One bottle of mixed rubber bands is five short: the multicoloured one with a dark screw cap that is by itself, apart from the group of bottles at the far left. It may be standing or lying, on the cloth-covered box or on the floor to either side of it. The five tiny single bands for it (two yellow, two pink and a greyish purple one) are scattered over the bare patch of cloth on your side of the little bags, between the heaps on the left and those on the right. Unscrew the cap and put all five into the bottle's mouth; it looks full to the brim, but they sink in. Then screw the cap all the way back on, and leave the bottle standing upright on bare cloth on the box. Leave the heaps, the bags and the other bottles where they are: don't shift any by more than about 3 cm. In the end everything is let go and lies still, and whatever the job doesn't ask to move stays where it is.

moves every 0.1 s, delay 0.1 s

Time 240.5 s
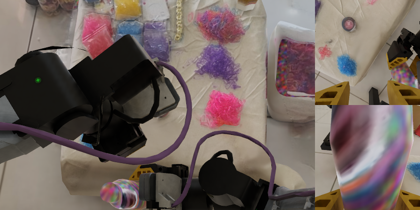C571 R488701275405532504501492600047 L490670299522597513549501413041

L530545552497489501514
L531549553498488500509
L528552546498487501512
L525552540498487502507
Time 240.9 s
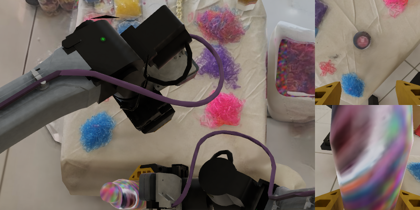C571 R488701275405532504501492600047 L498686313515598510558500419059

L517545526497491503500
L511538515497494505500
L505525509497496504500
L503518506498497504500
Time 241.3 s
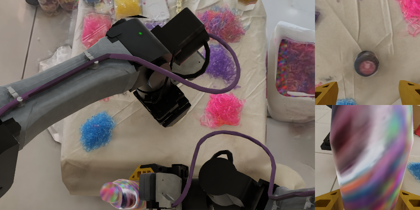C571 R488701275405532504501492600047 L502701318510599507564499423064

L502511505498498503500
L502508504499498502500
L502506504
L502506504
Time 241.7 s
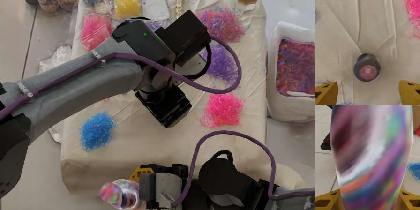C571 R488701275405532504501492600047 L502703319509599506565499424064

L501506504
L501506503
L501506503499499502500
L501506503499499502500
L501506503499499503500
L500506503498499503500
L500506503498499503500
L500506503498499503500
L500506502498499503500
L500506502498499503500
L499505501
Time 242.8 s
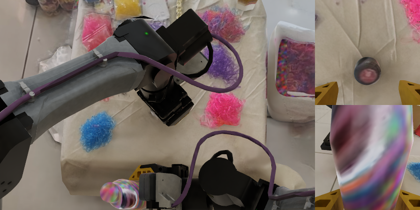C571 R488701275405532504501492600047 L503703320509599507565499424064

L499504501
L499503501
L498503501
L498503500
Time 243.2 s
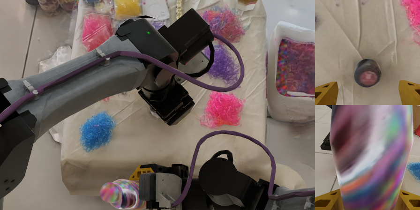C571 R488701275405532504501492600047 L504704320509599507565499424064

L498503500
L498503500
L498503500
L498503500
L497503499
L497503499
L497502499
L497502499
L497502499
L497502499
L497502499
L497502499
L495513497496499504500
L494524496494499507500
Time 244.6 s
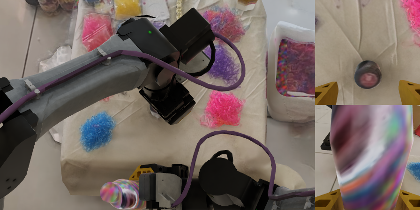C571 R488701275405532504501492600047 L504704320509599507565499424064

L493529495493499508500
L493527495494500507500
L493519495495500506500
L494515495496500505500
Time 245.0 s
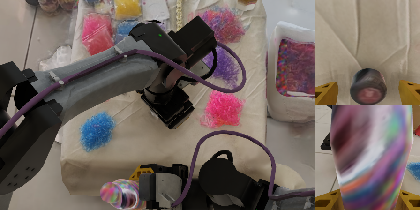C571 R488701275405532504501492600047 L503713319502600501566499425064

L495511496497500504500
L496507497497500503500
L496504497498500502500
L496504497498500502500
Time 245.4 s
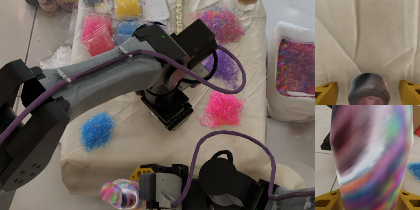C571 R488701275405532504501492600047 L503715319500600500566500425064

L495504496498500502500
L495504496498500502500
L495504496498500502500
L495504496498500502500
L495504496498500502500
L495504496498500502500
L496504496498500502500
L496504496
L496504496
L496504496
L496504496
L496504496
L496504496
L496504497498500502460
L496504497498500502460
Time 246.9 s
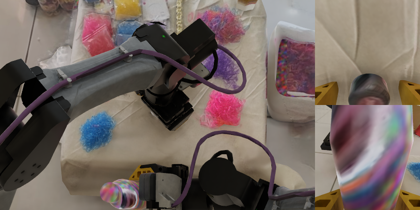C571 R488701275405532504501492600047 L503715319500600500566500425054

L497504497498500501460
L497501497498500501463
L497501496498500501463
L497501496498500501463
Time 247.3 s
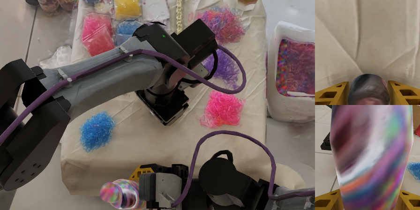C571 R488701275405532504501492600047 L502715319500600500566500425039

L499488498499500498490
L501476500500500496490
L502455499502501491490
L505434501505501485490
L503413490508501477490
L498401478510502473490
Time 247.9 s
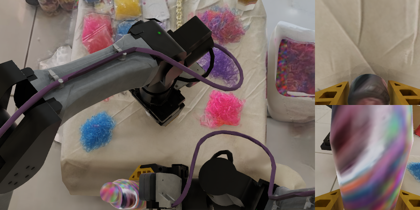C571 R488701275405532504501492600047 L500709318501600499566499425039

L489406460510503473490
L483418450508503474490
L481428445506504476490
L482430444506503476490
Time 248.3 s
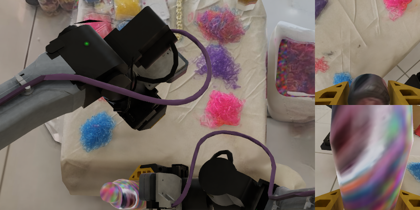C571 R488701275405532504501492600047 L494682309525596510565491425039

L482434439506504476490
L480440434505503477490
L477459426502503483490
L475477422500501489490
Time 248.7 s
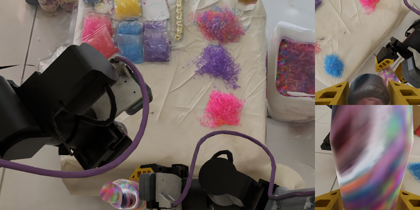C571 R488701275405532504501492600047 L484662287545588515559483421039

L485499444497499499490
L493513472496496507490
L501513497497493507490
L505511504499494505490
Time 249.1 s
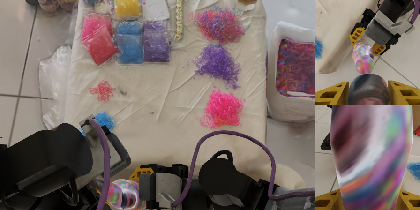C571 R488701275405532504501492600047 L480663272542590509557481420039

L505502502501497500490
L503494501502499496490
L503492500503500495490
L504492500503500494490
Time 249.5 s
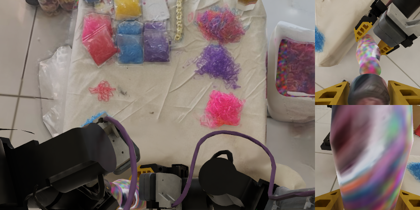C571 R488701275405532504501492600047 L481667273534594508561484423039

L504492500503500494490
L504492500503501494490
L504492500503501494490
L504492500503501494490
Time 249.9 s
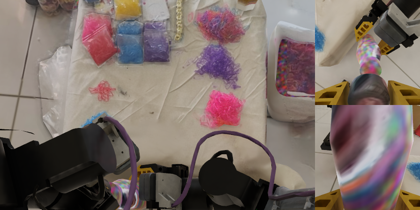C571 R488701275405532504501492600047 L480667273534594508562485423039

L504492500503501494490
L504492500503501494490
L504492500503501494490
L504492500502501494490
L504493501502500494490
L505494502502500495490
L505495502501500496490
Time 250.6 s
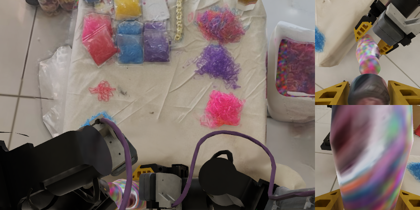C571 R488701275405532504501492600047 L480666272536593509561484422039

L506495502501500496490
L505495502501500496490
L506495502501500496490
L505495502501500496490
L506495502501500496490
L506495502501500496490
L506495502501500496490
L505495502501500496490
L505495502501500496490
L505496502501500496490
L505496501501500497490
L504496501501500497490
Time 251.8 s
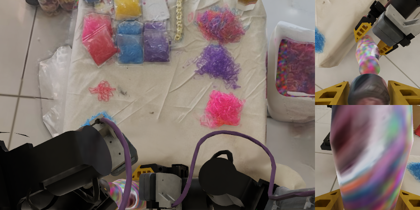C571 R488701275405532504501492600047 L480666273536593509561484422039

L504496501501500497490
L504496501501500497490
L504496501501500497490
L504496501501500497490
L504496501501500497490
L503496501
L503497501
L502498500
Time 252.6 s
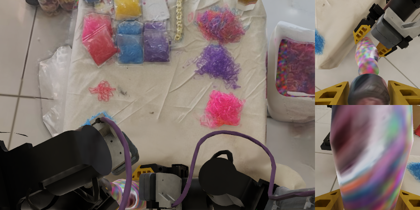C571 R488701275405532504501492600047 L481666273538592510561483422039

L501498500
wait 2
L502501501500500501490
L503503501500500502490
L503503501
L503503502
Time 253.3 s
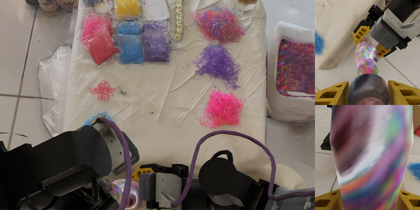C571 R488701275405532504501492600047 L481666273538592510561483422039

L503503502
L503503502
L502503502
L502502502
L502502502
L502503502
L502503502
L502502502
L502502502
L502502502
L502502502
L502503502
L502502501
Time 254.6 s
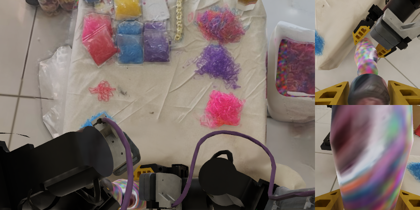C571 R488701275405532504501492600047 L482666273537592510561484422039

hold
hold
hold
hold
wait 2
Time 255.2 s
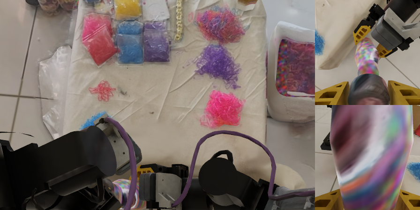C571 R488701275405532504501492600047 L482667273536593510561484422039

hold
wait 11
L501502501500500502490
L502504501499500503490
L502505501499500503490
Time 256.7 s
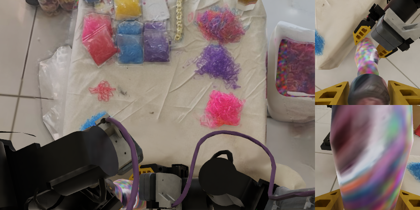C571 R488701275405532504501492600047 L482667273535593510561485422039

L502506501499500503490
L502507501499500503490
L502507501499500503490
L502508501499500503490
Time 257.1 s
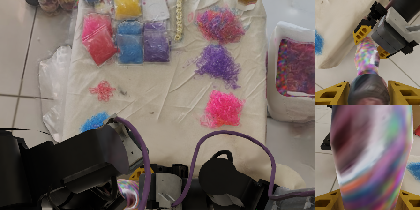C571 R488701275405532504501492600047 L483669273532594509562486423039

L502508500
L501508500499500502490
L501509500499500503490
L500512500498500504490
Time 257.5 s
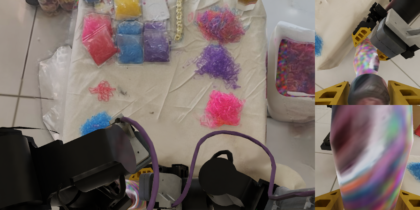C571 R488701275405532504501492600047 L484670274531595508562486422039

L500512500498500504490
R499498500 L499511500499500503490
R499496500 L499509500
R499496500 L499508500
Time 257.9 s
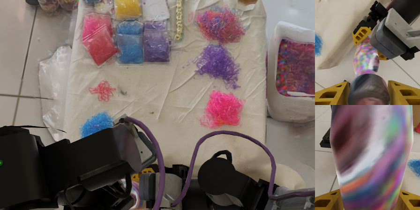C571 R489702275406534504502493600047 L485671274529595508562487423039

R499495499 L499508500
R498496499 L499508500
R499496499 L499508500
R499495500 L499508500
R499495500 L498508499
R498495500 L498508499
R498494499501499503490 L497506499
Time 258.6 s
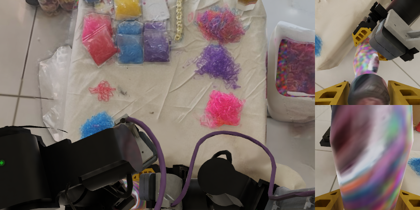C571 R489703275406535504502493600047 L485672274529595508562487423039

R497493500502499504490 L498505499
R497493500502499504490 L498505499
R497492500502499504490 L498505499
R497492500502499504490 L498504499
R497492500502499504490 L498504499
R497492500502499504490 L499503500
R497491500502499504490 L499503500
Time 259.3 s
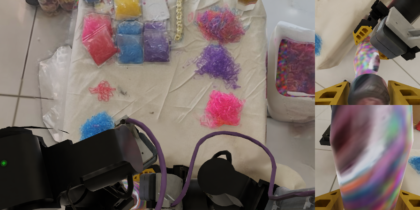C571 R489704275406535504502493600047 L485673274529596508562488423039

R497491500502499504490 L499503500
R497492500501499504490 L499503500
R497492500502499504490 L499503500
R497492500502499504490 L499503500
R497491499502499504490 L499502500
R496491500502499504490
R496491500502499504490
R496491501502499504490
R496490501502499504490
R496491500502499504490
R496491500502499504490
R496490500502499504490
R496491501502499504490 L498500500
R496491500502499504490 L496500500
R496491500502499504490 L495500500
R496490500502498504490 L493499500
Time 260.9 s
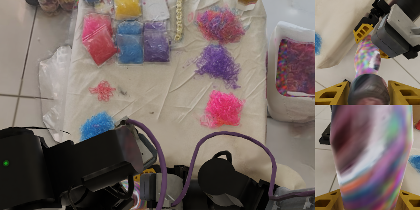C571 R490704275407536505502493600047 L484674274528596507562488423039

R496490500502498505490 L494498499
R496489500502498505490 L496496500
R495489498502498505490 L499495500
R496491498501498504490 L502494499
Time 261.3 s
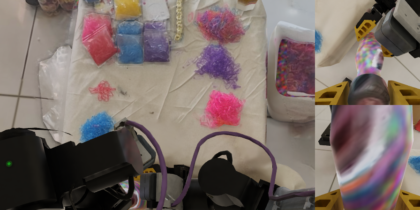C571 R489703275406534505503492600047 L484675274526596507562489423039

R497495498 L502494499
R498497498 L503494499
R499498498 L503494500
R499499498 L502494500
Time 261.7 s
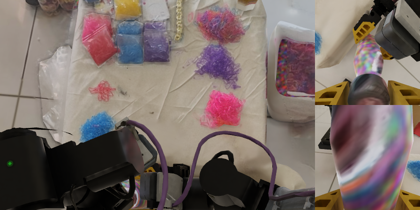C571 R489702276405532505503492600047 L484675274526596507562489423039

R499499498 L502493500
R498499497 L502492500
R499499497 L501492500
R499499497 L501492500
R499500497 L501492500
R499500497 L501492500
R499499497 L501492500
R499500497 L501492500
R499500497 L501493500
R499500497 L501493499
R499500497 L501493499
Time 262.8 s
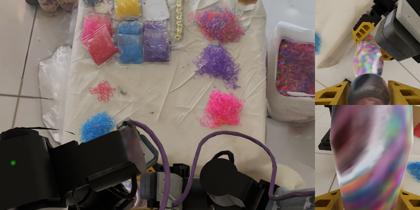C571 R489701276405531506503491600047 L484675274526596507562489423039

R499501497 L501493500
R499500498 L501493500
R499500498 L501493500
R499501497 L501493499
R499501497 L501493499
R499501497 L501493500
R500501498 L501493500
R500501498 L501493500
R500501498 L501494499
R499501497 L501494499
R499501496 L501494500
R499501497 L501495500
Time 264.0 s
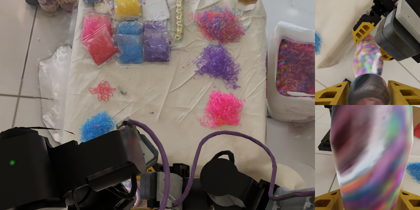C571 R489701276405531506503491600047 L484675274526596507562489423039

R499501497 L501495500
R500501498 L501495500
R499501497 L502497500502504499490
R499501497 L503500500503508499490
R499501497 L503502500504512500490
R500501498 L504504500505515500490
R500501498 L505505500506517500490
R499501497 L505506500506518500490
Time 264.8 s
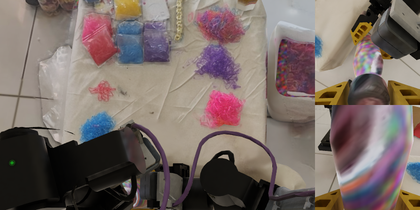C571 R489701276405531506503491600047 L484675274526596507556491417039

R499501497 L505506500505514500490
R500501497 L505506500504510500490
R500501498 L504506500503507499490
R500502497 L504506500502505499490
